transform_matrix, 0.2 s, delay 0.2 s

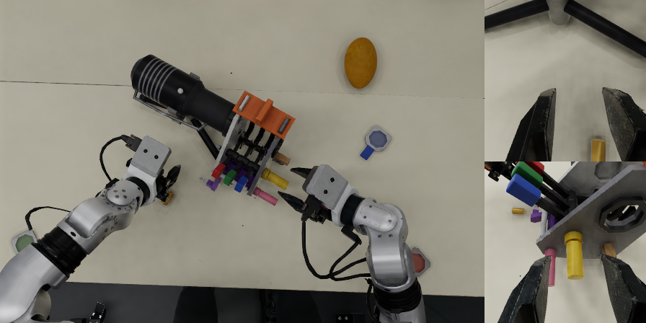R 289 -63 134, 43 76 -48, 87 -49 2, 38. L 335 157 62, 61 -30 -74, -46 -89 -2, 35. Camera 144 13 840, 25 1 -97, 3 -100 0
right matrix: 0.222 0.873 0.433 0.289 0.428 -0.487 0.762 -0.063 0.876 0.016 -0.482 0.134; gripper: 0.038
left matrix: 0.647 -0.460 0.608 0.335 -0.352 -0.888 -0.297 0.157 0.676 -0.022 -0.736 0.062; gripper: 0.035

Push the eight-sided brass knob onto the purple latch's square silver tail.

right gripper: 0.037
left matrix: 0.781 -0.476 0.403 0.306 -0.420 -0.879 -0.226 0.160 0.462 0.007 -0.887 0.047
